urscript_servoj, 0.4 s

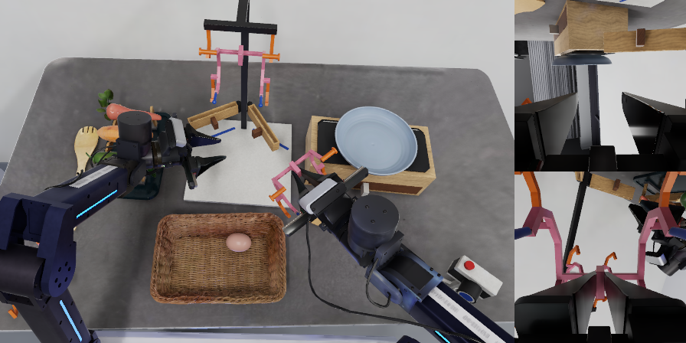R joints 38 59 44 2 6 -15, 308 -86 287, 81 53 -25, -58 78 -24, 8. L joints -11 108 64 16 57 27, 429 72 164, 31 -91 -27, 95 32 2, 39. Camera -3 5 860, 48 -3 -88, 2 -100 4
servoj([0.6621, 1.0254, 0.7693, 0.0408, 0.1018, -0.2565]) # right
rq_move(232) # right
servoj([-0.1840, 1.8787, 1.1174, 0.2768, 0.9937, 0.4714]) # left
rq_move(140) # left

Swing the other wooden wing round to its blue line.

servoj([0.7804, 0.9365, 0.6880, 0.0340, 0.5774, 0.1054]) # right
rq_move(255) # right
servoj([-0.2987, 2.0949, 1.3769, 0.1755, 0.6662, 0.3859]) # left
rq_move(138) # left
